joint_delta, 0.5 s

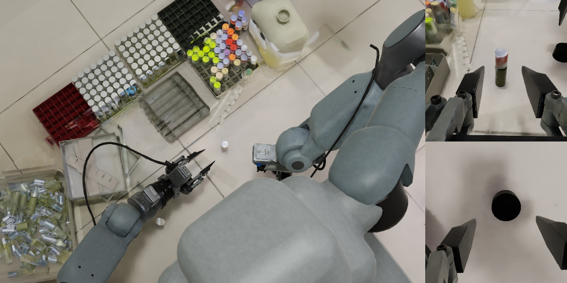R joints -21 32 -86 112 74 -36 35, 126 -230 76, 0 0 -100, 77 -64 0, 63. L joints 35 -55 63 -72 -28 -24 18, 259 -83 105, 6 -91 -40, -100 -7 0, 39. Camera 88 26 1659, 13 -9 -99, -60 -80 0

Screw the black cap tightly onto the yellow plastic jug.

R505562452414508559484496 L500500500500500500500501
